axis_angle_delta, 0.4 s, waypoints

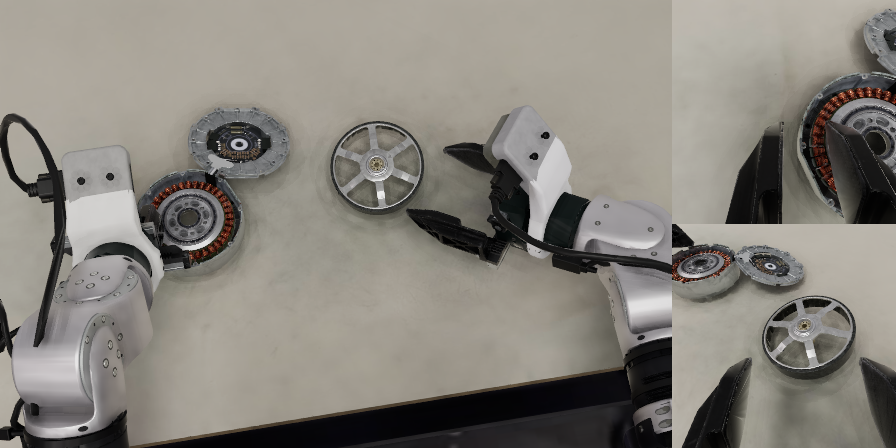R 397 -95 56, 57 77 -30, 80 -60 -2, 67. L 400 168 47, 75 3 -66, 5 -100 2, 23. Camera 70 30 692, 43 -5 -90, -11 -99 0

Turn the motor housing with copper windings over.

right position: 1.5 2.1 0.0; rotation: -0.98 -0.04 0.17 19.1; gripper: 1.7
left position: 0.2 0.1 -1.5; rotation: 0.63 -0.53 -0.57 1.0; gripper: 2.2
